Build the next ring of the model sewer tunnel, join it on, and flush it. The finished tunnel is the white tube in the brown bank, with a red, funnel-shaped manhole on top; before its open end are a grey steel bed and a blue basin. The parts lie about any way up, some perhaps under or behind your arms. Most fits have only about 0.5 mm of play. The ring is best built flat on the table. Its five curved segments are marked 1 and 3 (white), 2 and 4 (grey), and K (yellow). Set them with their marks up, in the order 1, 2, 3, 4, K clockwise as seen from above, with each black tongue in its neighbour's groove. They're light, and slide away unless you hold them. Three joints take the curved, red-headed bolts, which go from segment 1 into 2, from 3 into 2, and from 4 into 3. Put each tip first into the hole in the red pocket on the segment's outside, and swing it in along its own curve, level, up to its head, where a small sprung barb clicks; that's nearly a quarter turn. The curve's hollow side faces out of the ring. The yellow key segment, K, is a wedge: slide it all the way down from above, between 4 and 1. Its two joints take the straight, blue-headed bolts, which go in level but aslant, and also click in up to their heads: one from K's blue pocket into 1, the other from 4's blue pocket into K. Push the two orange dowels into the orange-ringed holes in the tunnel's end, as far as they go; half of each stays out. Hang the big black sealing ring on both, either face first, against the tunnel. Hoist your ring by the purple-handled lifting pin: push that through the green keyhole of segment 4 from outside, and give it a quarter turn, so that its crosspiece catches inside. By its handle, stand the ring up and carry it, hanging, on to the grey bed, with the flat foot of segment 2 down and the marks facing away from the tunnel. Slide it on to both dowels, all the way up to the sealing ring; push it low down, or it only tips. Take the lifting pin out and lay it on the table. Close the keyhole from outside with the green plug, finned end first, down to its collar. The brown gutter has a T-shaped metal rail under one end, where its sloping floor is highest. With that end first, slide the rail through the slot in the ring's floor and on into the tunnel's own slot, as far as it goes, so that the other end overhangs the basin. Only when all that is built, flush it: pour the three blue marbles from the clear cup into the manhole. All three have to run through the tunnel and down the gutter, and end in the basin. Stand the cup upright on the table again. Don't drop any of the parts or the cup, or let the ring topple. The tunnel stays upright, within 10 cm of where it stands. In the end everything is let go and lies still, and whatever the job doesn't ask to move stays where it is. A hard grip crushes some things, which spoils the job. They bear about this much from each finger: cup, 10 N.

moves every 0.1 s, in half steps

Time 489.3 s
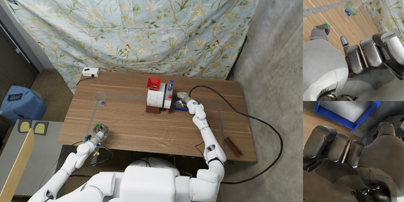C557 R550818453473596505487501401039e591760325 L403817395448525582586511550030e379739262

R504442508499500478500
R500440508499500478500
R512438501494502466500
R502442508499500476500
R499436512501500478500
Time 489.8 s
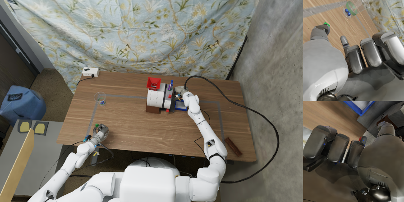C557 R551805454495600502487501401039e591754330 L403817395448525582586511550030e379739262

R508436504494502468500
R498444506499500478500
R493436510501498478500
R504436504494502466500
R498446508499500478500
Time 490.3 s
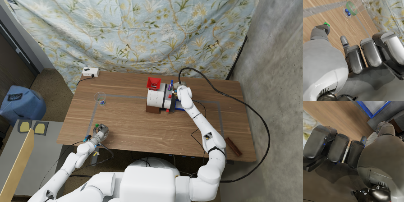C557 R552794453518598496487498401039e588747337 L403817395448525582586511550030e379739262

R495436512501500478500 L498506504
R508436504494502466500 L495510510
R498446506497500478500 L496508508
R497438510499500478495 L491514517
R508436504494502468495e476434537 L487526525
